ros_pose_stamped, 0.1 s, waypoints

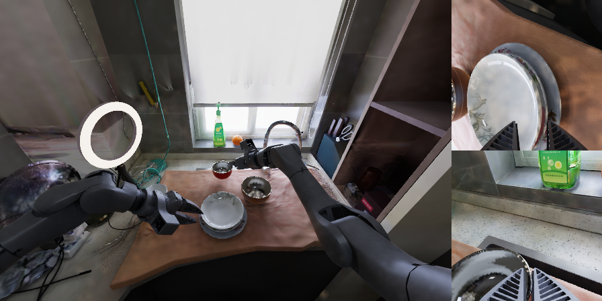R 767 -2 96, 64 48 -61, 49 -86 -16, 7. L 437 136 107, 35 -53 -77, -45 62 -64, 30. Base. Camera 51 25 650, 84 0 -55, 0 -100 0
right_pose: {position: {x: 0.7675, y: -0.0018, z: 0.0964}, orientation: {x: -0.874, y: -0.197, z: -0.405, w: 0.182}}
right_gripper: {position: 0.0067}
left_pose: {position: {x: 0.4367, y: 0.1357, z: 0.1069}, orientation: {x: -0.286, y: 0.896, z: -0.326, w: 0.093}}
left_gripper: {position: 0.0297}
base: {forward: 0.0000, left: 0.0000, turn_left: 0.000}

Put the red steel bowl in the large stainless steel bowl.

right_pose: {position: {x: 0.7537, y: -0.0152, z: 0.1181}, orientation: {x: -0.874, y: -0.203, z: -0.402, w: 0.181}}
right_gripper: {position: 0.0000}
left_pose: {position: {x: 0.4370, y: 0.1367, z: 0.1064}, orientation: {x: -0.289, y: 0.896, z: -0.324, w: 0.094}}
left_gripper: {position: 0.0305}
base: {forward: -0.0001, left: 0.0001, turn_left: 0.000}
